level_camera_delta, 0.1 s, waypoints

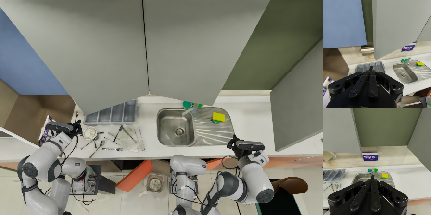R 426 903 336, 5 49 87, 100 2 -6, 0. L -460 916 424, 17 49 85, 98 1 -20, 0. Camera 1593, 2 87 50, 100 -2 0

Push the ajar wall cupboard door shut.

R506498496500501500501 L506496500501499501501
